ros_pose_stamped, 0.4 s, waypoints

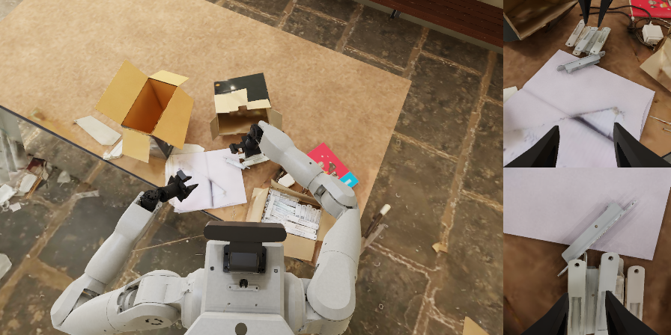R 626 29 119, -12 28 -95, 92 40 1, 30. L 445 251 206, 56 -63 -53, -74 -67 2, 45. Camera 50 -6 1447, 36 0 -93, 5 -100 1
right_pose: {position: {x: 0.6264, y: 0.0294, z: 0.1194}, orientation: {x: -0.540, y: -0.827, z: -0.087, w: 0.127}}
right_gripper: {position: 0.0297}
left_pose: {position: {x: 0.4448, y: 0.2512, z: 0.2063}, orientation: {x: 0.803, y: -0.349, z: 0.439, w: 0.202}}
left_gripper: {position: 0.0446}

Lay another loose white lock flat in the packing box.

right_pose: {position: {x: 0.6559, y: 0.0392, z: 0.1067}, orientation: {x: -0.571, y: -0.807, z: -0.087, w: 0.123}}
right_gripper: {position: 0.0352}
left_pose: {position: {x: 0.4447, y: 0.2512, z: 0.2062}, orientation: {x: 0.803, y: -0.349, z: 0.439, w: 0.202}}
left_gripper: {position: 0.0452}
